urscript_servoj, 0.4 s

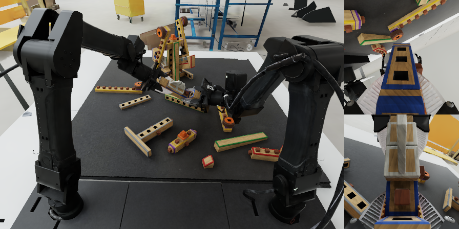R joints 19 111 41 54 -52 -39, 375 -43 155, 37 92 -16, 86 -27 42, 31. L joints -16 112 83 -36 55 -90, 381 25 188, -1 -85 -52, 87 -26 42, 31. Camera -218 11 557, 77 0 -64, 1 -100 1
servoj([0.3390, 1.9411, 0.7077, 0.9400, -0.9133, -0.6738]) # right
rq_move(166) # right
servoj([-0.2728, 1.9596, 1.4546, -0.6202, 0.9514, -1.5767]) # left
rq_move(167) # left

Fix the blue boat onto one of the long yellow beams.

rq_move(187) # right
rq_move(199) # left
